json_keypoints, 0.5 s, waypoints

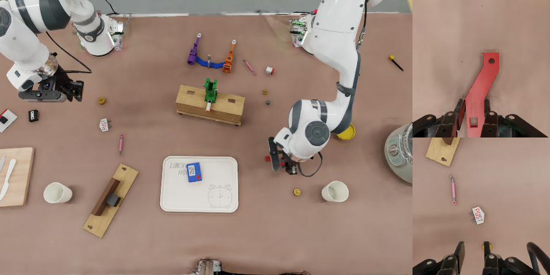R 429 -456 263, 0 0 -100, 1 -100 0, 26. L 593 320 13, 0 0 -100, -99 -11 0, 25. Camera 852 20 1050, -33 -2 -94, -1 100 -2
{"right": {"points": [429.1, -456.1, 382.5, 428.7, -433.3, 262.5, 429.2, -479.0, 262.5]}, "left": {"points": [593.1, 319.9, 132.8, 570.4, 317.3, 12.8, 615.7, 322.1, 12.8]}}

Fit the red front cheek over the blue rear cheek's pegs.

{"right": {"points": [429.2, -456.0, 382.6, 428.8, -432.9, 262.6, 429.3, -479.1, 262.6]}, "left": {"points": [593.2, 318.9, 151.7, 583.0, 317.9, 31.7, 603.2, 320.0, 31.7]}}
